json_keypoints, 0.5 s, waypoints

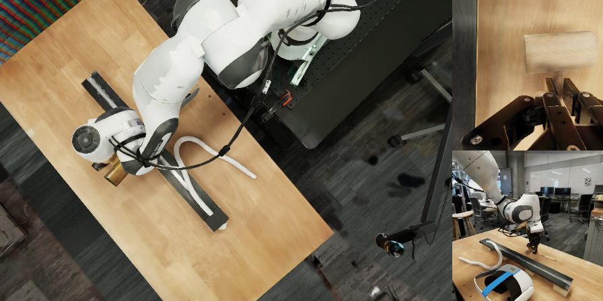R 700 -97 19, 12 -1 -99, 98 15 12, 11. Camera 456 186 1240, -4 -4 -100, -75 66 0
{"arm": {"points": [685.6, -96.0, 138.6, 685.0, -99.6, 17.7, 715.2, -95.0, 21.3]}}

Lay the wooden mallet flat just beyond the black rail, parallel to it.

{"arm": {"points": [681.0, -101.0, 111.0, 687.1, -103.9, -9.2, 706.9, -103.5, -6.6]}}
